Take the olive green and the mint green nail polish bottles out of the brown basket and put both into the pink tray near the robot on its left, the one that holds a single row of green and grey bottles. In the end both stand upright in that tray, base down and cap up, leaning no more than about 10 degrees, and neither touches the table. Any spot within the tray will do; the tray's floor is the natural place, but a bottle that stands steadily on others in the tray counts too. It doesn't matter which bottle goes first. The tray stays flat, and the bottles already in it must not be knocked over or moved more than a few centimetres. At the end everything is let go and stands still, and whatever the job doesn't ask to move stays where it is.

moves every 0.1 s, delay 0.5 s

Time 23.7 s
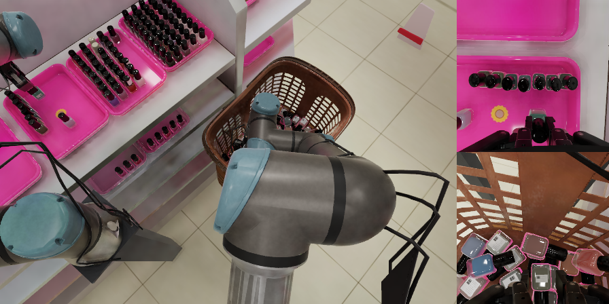C570 R516754331488597477411500545037 L366674360500600500429500571019

R500501499500500500474 L500502500
R500501499499500500475 L500501499
R500501499499500500475
hold
hold
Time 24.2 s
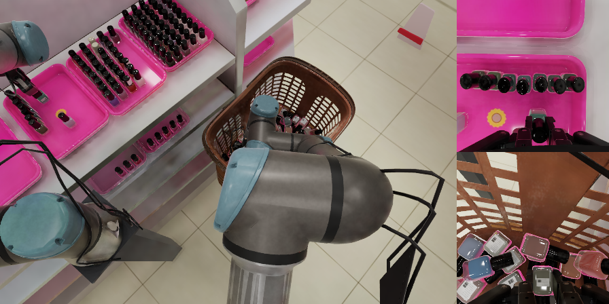C570 R516755330489597477411500545026 L366677360500600500429500571019

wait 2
R500498499 L500500501500500500519
R501494500 L500499501500500500519
R503476505 L500495501500500500519
R505458509 L500490501500500500519
R509432517 L500474501500500500518
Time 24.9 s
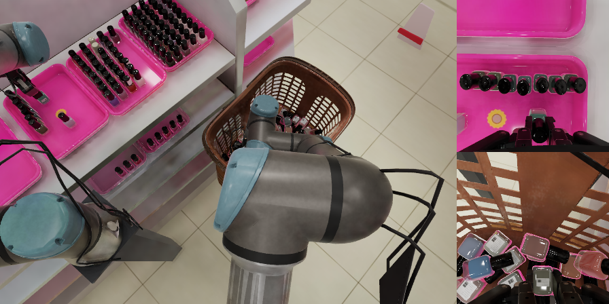C570 R516756330489597477410500545026 L366677359500600500429500571019

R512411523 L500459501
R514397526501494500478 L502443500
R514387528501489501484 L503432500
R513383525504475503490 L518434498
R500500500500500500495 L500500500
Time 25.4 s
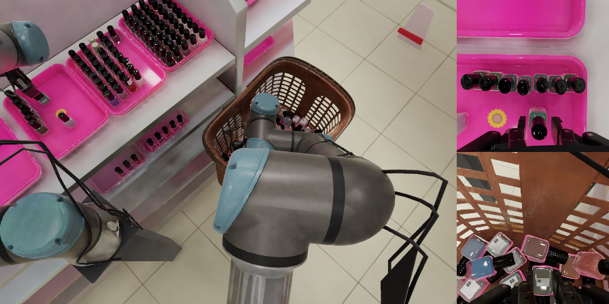C570 R516750331489596476410500544022 L366676359500600499429500571038

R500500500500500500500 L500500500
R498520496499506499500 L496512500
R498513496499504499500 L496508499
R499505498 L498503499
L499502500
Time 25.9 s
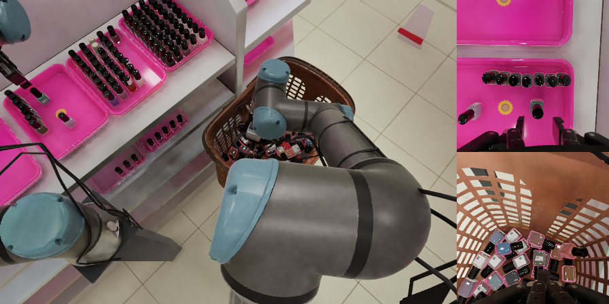C570 R519724337490596476407499536000 L367661359500600499429500571038

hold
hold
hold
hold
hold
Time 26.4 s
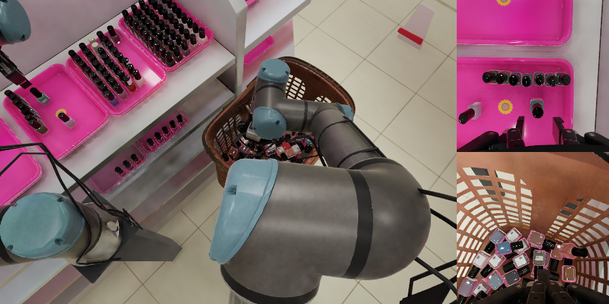C570 R519727337490596476408500538000 L366662360500600500429500571038

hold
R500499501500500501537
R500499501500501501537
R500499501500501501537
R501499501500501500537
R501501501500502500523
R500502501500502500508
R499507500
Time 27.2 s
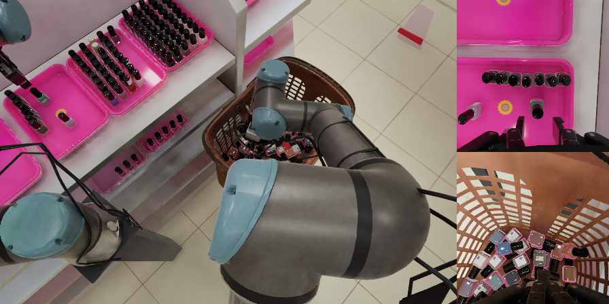C570 R519727337490596476408500538000 L366662360500600499429500571038

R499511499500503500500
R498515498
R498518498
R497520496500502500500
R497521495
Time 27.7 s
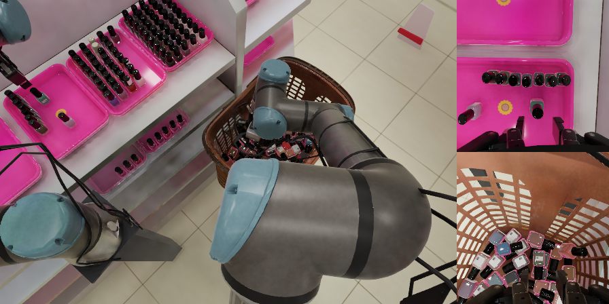C570 R519727337489596476408500540037 L366662360500600499429500571038

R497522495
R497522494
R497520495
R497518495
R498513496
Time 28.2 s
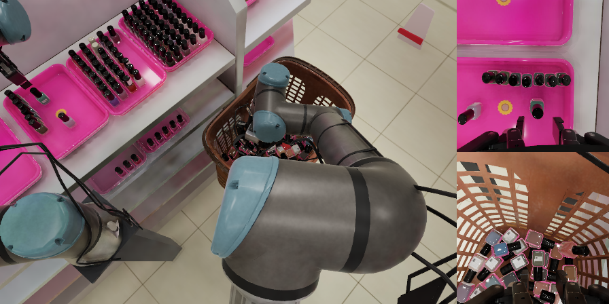C570 R518731337488596476409499542037 L366662360500600499429500571038

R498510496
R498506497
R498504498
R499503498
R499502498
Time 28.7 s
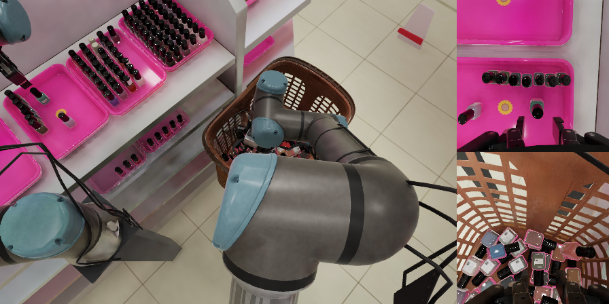C570 R518736336488596476410499543037 L366662360500600500429500571038

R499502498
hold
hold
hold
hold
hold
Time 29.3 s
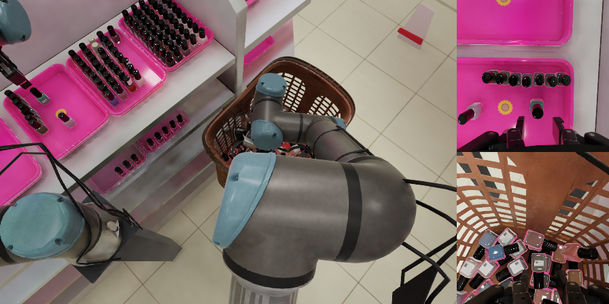C570 R518738335488596476410499543037 L366662360500600499429500571038

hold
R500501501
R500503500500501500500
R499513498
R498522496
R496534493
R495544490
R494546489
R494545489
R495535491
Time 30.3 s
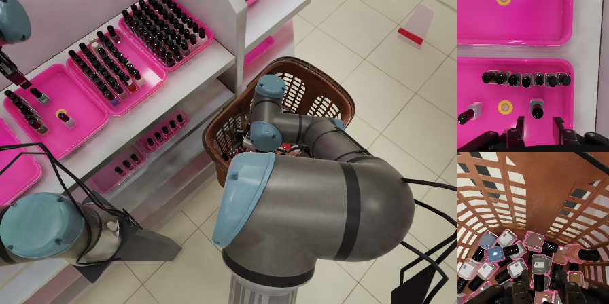C570 R517740334488596476410500543037 L366662360500600500429500571038

R496525494
R498516496
R499509498
R499505499500501500463
R499503500500501500463
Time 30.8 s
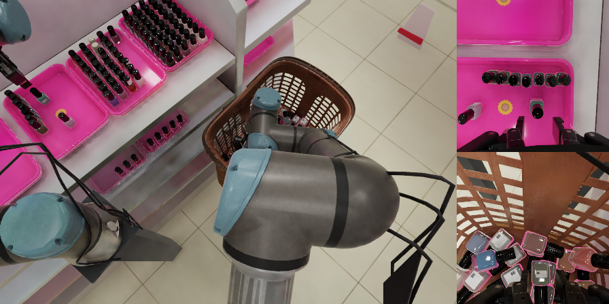C570 R516752332488596476410500543037 L366662360500600500429500571038

R499501500500501500463
hold
R500498500500500500474
R500497500500500500475
R500497500500500500475
